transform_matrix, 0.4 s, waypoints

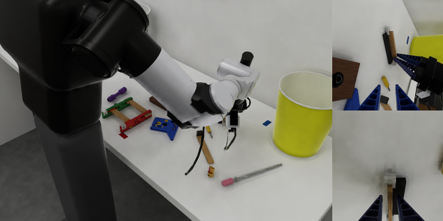R 467 -201 26, 24 24 -94, -71 70 0, 21. L 391 -32 98, 56 -67 -49, 23 -44 87, 22. Camera -364 -746 822, 54 56 -62, 72 -70 -1
right matrix: -0.659 -0.713 0.238 0.467 -0.670 0.701 0.243 -0.201 -0.341 0.001 -0.940 0.026; gripper: 0.021
left matrix: 0.798 0.228 0.557 0.391 0.595 -0.442 -0.671 -0.032 0.093 0.868 -0.488 0.098; gripper: 0.022

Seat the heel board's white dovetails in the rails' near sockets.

right matrix: -0.659 -0.714 0.238 0.467 -0.671 0.700 0.243 -0.200 -0.341 0.000 -0.940 0.021; gripper: 0.000
left matrix: 0.798 0.228 0.558 0.391 0.596 -0.441 -0.671 -0.032 0.093 0.868 -0.487 0.098; gripper: 0.021
